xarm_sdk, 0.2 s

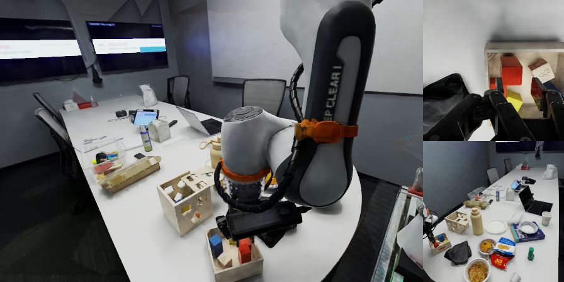R 316 229 104, 0 0 -100, 48 88 0, 38. Camera 108 469 542, 71 -56 -42, -65 -76 -9
arm.set_servo_cartesian([316.0, 228.9, 104.2, 180.0, 0.0, 151.1])
arm.set_gripper_position(370)

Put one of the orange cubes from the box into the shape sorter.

arm.set_servo_cartesian([316.4, 227.8, 88.6, 180.0, 0.1, 151.2])
arm.set_gripper_position(366)
